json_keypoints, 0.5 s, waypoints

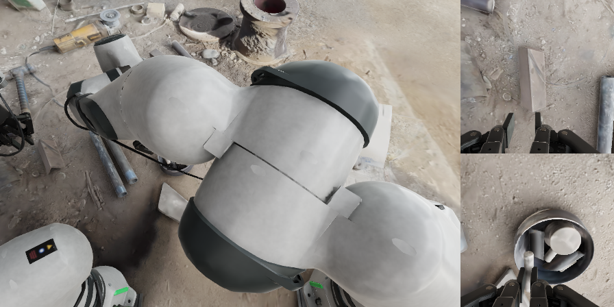R 380 171 83, -23 -15 -96, 52 -85 1, 11. L 390 557 135, 0 0 -100, 50 -87 0, 29. Camera -1 3 759, 49 -5 -87, -3 -100 4
{"right": {"points": [407.7, 189.4, 198.7, 371.8, 184.2, 83.3, 388.1, 157.9, 83.5]}, "left": {"points": [389.2, 557.3, 254.8, 401.8, 535.9, 134.8, 377.3, 578.7, 134.8]}}

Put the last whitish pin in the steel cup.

{"right": {"points": [411.3, 188.8, 198.1, 377.3, 178.7, 83.0, 387.9, 161.8, 83.1]}, "left": {"points": [389.1, 557.1, 254.9, 401.6, 535.9, 134.9, 377.2, 578.6, 134.9]}}
